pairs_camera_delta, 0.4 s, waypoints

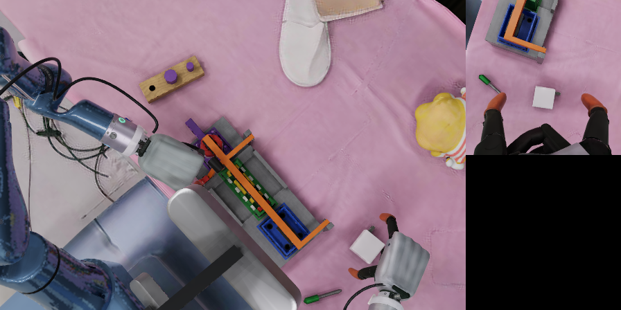R 254 169 1224, -22 -7 97, 50 -86 5, 104, tips 30 70 137, 23 165 137, 4 69 73, -14 77 67, -33 79 67. L -95 37 1266, 20 10 97, 79 58 -22, 53, tips -17 86 127, -3 132 151, 7 71 81, 25 77 72, 45 80 77. Camera 1374, 0 -15 -99

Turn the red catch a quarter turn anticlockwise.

R: position x=+0 y=+0 z=+0 grip=-1 | L: position x=+11 y=+25 z=+9 rotation rx=+3.0 ry=-1.0 rz=+8.4 grip=-2 thumb thumb_x=+0 thumb_y=+0 thumb_z=+0 index index_x=+0 index_y=+0 index_z=+0
